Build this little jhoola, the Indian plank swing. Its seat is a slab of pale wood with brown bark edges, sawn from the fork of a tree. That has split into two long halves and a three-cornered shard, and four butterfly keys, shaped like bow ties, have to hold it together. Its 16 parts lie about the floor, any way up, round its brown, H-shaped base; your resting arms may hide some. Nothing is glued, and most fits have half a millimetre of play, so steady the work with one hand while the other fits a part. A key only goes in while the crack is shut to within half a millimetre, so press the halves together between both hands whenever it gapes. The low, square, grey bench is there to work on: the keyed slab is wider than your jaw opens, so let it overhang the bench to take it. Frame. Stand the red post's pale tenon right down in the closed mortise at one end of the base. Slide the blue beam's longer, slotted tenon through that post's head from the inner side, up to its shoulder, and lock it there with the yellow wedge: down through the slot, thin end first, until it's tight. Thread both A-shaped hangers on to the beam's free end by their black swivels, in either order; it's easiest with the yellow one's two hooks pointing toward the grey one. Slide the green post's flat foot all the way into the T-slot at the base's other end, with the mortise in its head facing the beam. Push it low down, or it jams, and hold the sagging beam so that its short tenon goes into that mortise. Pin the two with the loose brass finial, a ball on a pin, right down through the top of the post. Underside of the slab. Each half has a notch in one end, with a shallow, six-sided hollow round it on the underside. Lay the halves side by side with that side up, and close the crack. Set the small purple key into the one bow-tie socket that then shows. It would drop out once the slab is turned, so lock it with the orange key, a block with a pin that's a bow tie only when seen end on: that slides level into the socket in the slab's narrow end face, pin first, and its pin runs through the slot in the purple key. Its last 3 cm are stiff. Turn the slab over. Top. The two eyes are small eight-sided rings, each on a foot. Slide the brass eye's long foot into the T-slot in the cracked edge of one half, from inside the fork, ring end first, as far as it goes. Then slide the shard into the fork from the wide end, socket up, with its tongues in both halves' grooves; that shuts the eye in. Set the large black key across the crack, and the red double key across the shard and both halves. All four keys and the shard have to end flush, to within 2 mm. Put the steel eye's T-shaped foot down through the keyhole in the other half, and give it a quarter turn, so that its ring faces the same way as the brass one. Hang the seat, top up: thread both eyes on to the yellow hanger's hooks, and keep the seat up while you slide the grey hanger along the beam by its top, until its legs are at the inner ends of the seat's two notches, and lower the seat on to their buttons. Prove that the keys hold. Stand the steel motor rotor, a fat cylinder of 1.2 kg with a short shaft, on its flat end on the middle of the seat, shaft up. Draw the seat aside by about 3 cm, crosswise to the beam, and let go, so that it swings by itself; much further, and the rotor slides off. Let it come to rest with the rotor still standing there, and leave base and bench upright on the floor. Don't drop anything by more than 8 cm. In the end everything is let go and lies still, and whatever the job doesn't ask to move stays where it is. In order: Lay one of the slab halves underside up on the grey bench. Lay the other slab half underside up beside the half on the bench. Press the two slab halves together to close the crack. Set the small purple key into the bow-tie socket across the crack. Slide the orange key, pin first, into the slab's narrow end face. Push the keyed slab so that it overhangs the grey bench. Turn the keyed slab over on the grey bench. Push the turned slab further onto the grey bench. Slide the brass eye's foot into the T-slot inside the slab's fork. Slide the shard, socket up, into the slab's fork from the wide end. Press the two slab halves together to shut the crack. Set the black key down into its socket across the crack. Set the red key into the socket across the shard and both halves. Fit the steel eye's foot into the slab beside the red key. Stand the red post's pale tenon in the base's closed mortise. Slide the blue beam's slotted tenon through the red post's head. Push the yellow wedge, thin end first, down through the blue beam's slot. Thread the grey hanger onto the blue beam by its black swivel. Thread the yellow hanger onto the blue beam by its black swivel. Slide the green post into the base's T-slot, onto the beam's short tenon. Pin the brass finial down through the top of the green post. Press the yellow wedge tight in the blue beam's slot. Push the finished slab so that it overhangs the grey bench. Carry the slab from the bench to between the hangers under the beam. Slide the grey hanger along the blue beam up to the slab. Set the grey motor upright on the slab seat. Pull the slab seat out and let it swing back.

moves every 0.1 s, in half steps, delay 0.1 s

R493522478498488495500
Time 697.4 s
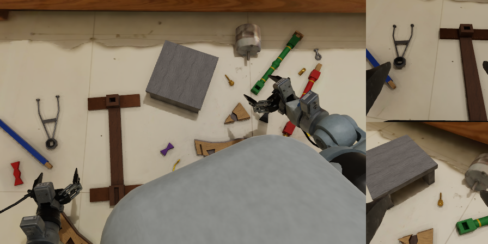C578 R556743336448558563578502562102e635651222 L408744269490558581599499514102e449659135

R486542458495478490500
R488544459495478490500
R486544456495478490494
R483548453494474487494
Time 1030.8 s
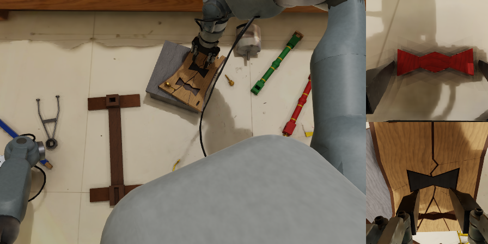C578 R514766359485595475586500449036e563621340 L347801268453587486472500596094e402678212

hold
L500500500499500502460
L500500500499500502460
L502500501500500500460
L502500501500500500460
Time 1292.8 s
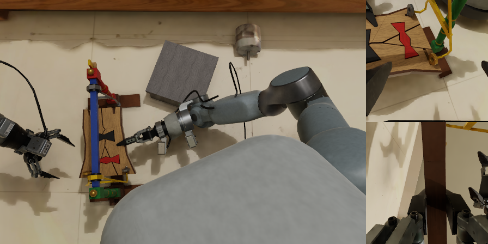C578 R446759290406504467505404473020e573684307 L418737272559574468468485406100e379623228

hold
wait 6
R500502496
R500504489
R501508485
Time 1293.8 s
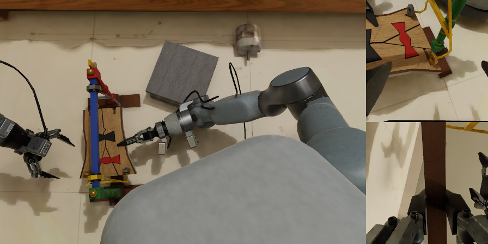C578 R447759289406504467505404472020e573684307 L418737272559574468468485406100e379623228

R502510484
R502510484
R501510485
R501510485
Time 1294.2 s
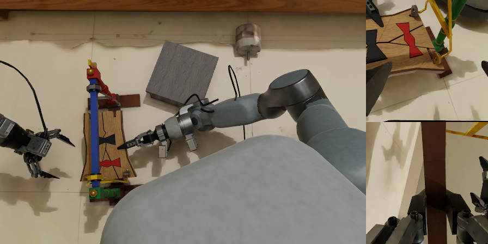C578 R447760287406504467505404472020e573685306 L418737272559574468468485406100e379623228

R503510486
R502510488494500500490
R501512492490500498490
R500514494488500498490
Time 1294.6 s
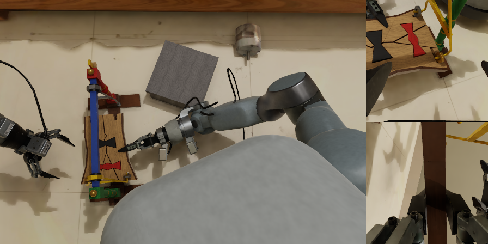C578 R447762285406504467505403475020e572686304 L418737272559574468468485406100e379623228

R501512496488500498490
R501512498488502498490
R501512498489502500490
R499508497494500500490
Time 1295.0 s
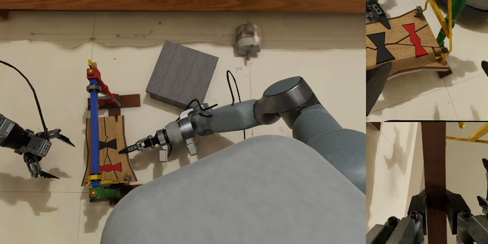C578 R447764284406502467504402482020e569688302 L418737272559574468468485406100e379623228

R500506500
hold
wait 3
R500504500494502500490 L502472511507510503491
R500508500492502499490 L506446524513520505491
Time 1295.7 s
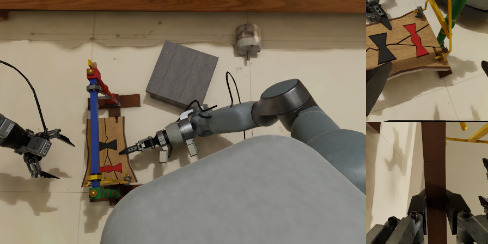C578 R447765283406501467504401485020e568689301 L418736272559574468467485407099e379622228

R500508496492500499490 L512436530515522506493
R500508496489500500490 L512438530514522507489
R501508496489500500490 L511436528514522507491e502450507
R501510496490500498490 L511438528513520505493e505448510
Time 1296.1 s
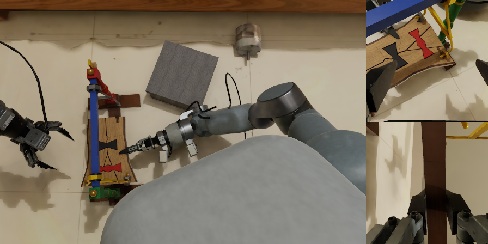C578 R447767283406499467504400491020e566690300 L419725277550580467454492411087e379616227

R501506498 L510442529512524507492
L510444536514528507493
L512456532513522505495
L513464539514522507493e512460526
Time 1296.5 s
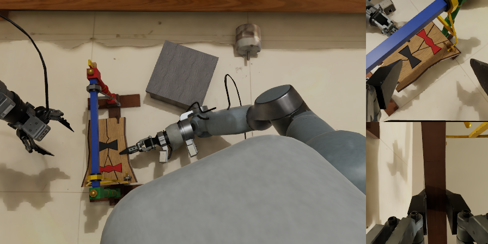C578 R447768283406499467503400494020e565691298 L421713284541585467440498420078e380607230

L516466549517528511494e518452539
L514472537512520507500
L513484539511518506493
L516492553514526507494
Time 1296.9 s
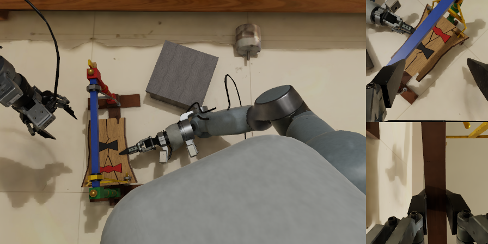C578 R447768283406499467503400494020e565691298 L424708292532590470429502430072e382601236

L519490547513520505500
L517496547513518505500e520480537
L515504557516526508500e525480548
L514500542510520508500
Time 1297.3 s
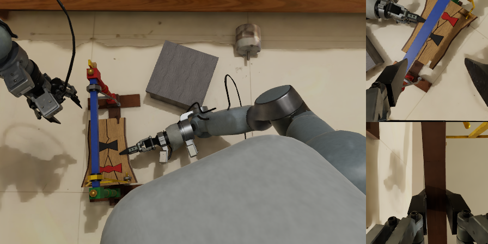C578 R447768283406499467503400494020e565691298 L427707302523594475418505442067e385598243

L513504539511518506500
L515508552516526508500
L523512558520532510500
L522514549518530509500
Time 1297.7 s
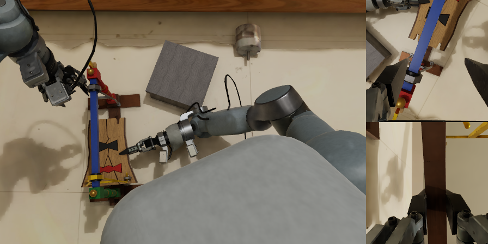C578 R447768283406499467503400494020e565691298 L430708313513598482409504458067e389598250

L517510523509518503500
L514512520509518503500
L508514524512520507500
L514514520509520503500
